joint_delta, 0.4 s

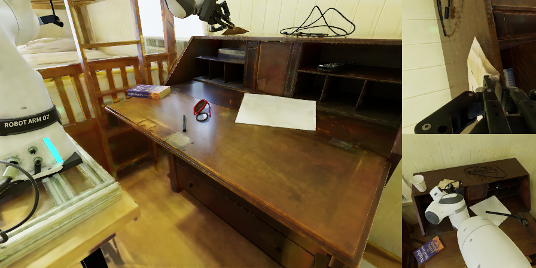R joints -35 23 39 -105 -107 150 19, 786 -38 291, 80 -37 -47, -43 20 -88, 10. Camera -37 -623 299, 63 61 -49, 68 -73 -3

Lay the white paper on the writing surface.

R499494502495500499505490
